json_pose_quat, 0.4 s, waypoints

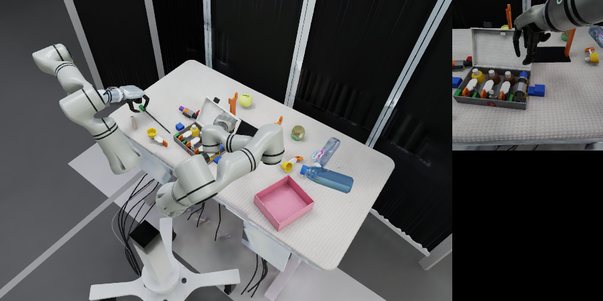R 366 36 124, -28 47 -84, 91 41 -7, 37, tips -17 94 113, -33 126 135, -29 87 77, -41 86 60, -60 81 54. L 316 440 70, 2 -47 -88, 100 -5 5, 26, tips 16 94 111, 42 117 138, 36 84 80, 49 85 63, 64 81 53. Camera -328 -574 1150, 50 40 -77, 63 -78 0
{"right": {"position": [0.366, 0.036, 0.124], "rotation": [0.255, -0.529, -0.800, -0.125], "gripper": 0.037, "thumb": [-0.017, 0.094, 0.113], "index": [-0.033, 0.126, 0.135], "middle": [-0.029, 0.087, 0.077], "ring": [-0.041, 0.086, 0.060], "little": [-0.060, 0.081, 0.054]}, "left": {"position": [0.316, 0.440, 0.070], "rotation": [0.184, 0.706, 0.665, -0.160], "gripper": 0.026, "thumb": [0.016, 0.094, 0.111], "index": [0.042, 0.117, 0.138], "middle": [0.036, 0.084, 0.080], "ring": [0.049, 0.085, 0.063], "little": [0.064, 0.081, 0.053]}}

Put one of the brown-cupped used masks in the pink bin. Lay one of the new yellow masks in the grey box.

{"right": {"position": [0.391, 0.113, 0.121], "rotation": [0.194, -0.330, -0.916, -0.120], "gripper": 0.044, "thumb": [-0.017, 0.095, 0.113]}, "left": {"position": [0.267, 0.356, 0.085], "rotation": [0.232, 0.664, 0.675, -0.222], "gripper": 0.033, "thumb": [0.016, 0.095, 0.110]}}
